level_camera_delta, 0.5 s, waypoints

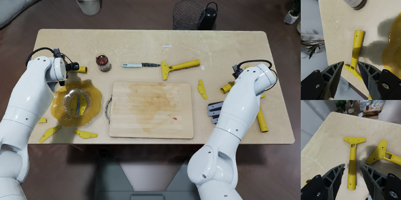R 403 782 408, 28 85 45, 54 25 -80, 38. L -368 782 479, -17 81 56, 8 58 -81, 35. Camera 851, 2 93 38, 100 -2 0

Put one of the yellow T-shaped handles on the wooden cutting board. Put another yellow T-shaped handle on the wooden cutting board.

R503507504494510503499 L497509505487511512499
